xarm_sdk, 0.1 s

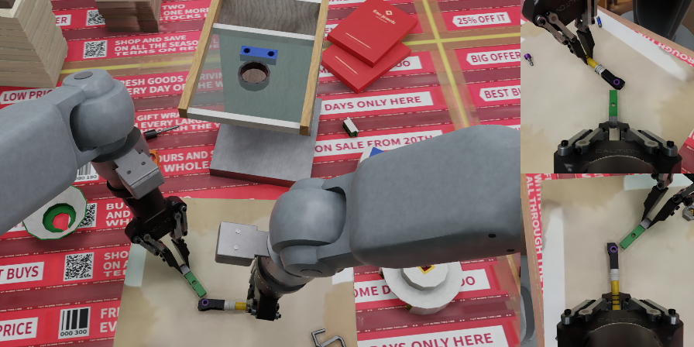R 390 10 11, 6 24 -97, 98 -21 1, 10. L 462 107 16, -37 -25 -89, -54 84 -1, 12. Camera 126 24 840, 51 -6 -86, -11 -99 0
right.set_servo_cartesian([390.4, 10.3, 11.3, 179.6, -14.1, 78.2])
right.set_gripper_position(87)
left.set_servo_cartesian([461.9, 106.8, 16.4, -179.2, -26.5, -147.8])
left.set_gripper_position(100)

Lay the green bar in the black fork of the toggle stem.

right.set_servo_cartesian([390.4, 10.3, 11.3, 179.7, -14.1, 78.1])
right.set_gripper_position(0)
left.set_servo_cartesian([461.0, 107.9, 18.5, -178.8, -25.0, -147.4])
left.set_gripper_position(0)
